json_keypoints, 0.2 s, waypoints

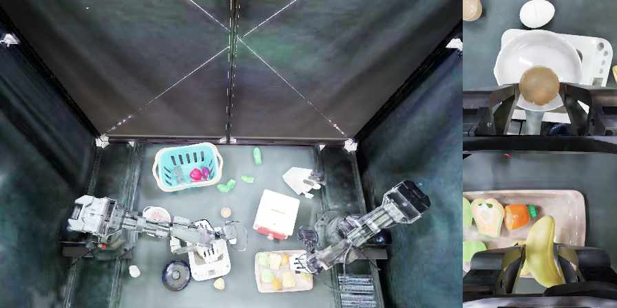R -122 -275 69, -1 12 -99, 3 -99 -12, 28. L -45 73 96, 4 -12 -99, -95 -31 0, 42. Camera -187 28 1252, 41 -3 -91, 0 -100 4
{"right": {"points": [-120.5, -289.9, 187.7, -122.6, -251.1, 71.6, -121.2, -299.0, 65.6]}, "left": {"points": [-49.1, 87.1, 215.4, -74.4, 63.1, 96.4, -15.4, 82.5, 96.2]}}

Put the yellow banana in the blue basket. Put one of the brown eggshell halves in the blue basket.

{"right": {"points": [-123.9, -287.8, 193.2, -127.4, -253.8, 76.7, -125.8, -289.8, 71.8]}, "left": {"points": [-50.4, 85.7, 226.3, -69.7, 61.0, 108.0, -23.7, 75.7, 107.3]}}
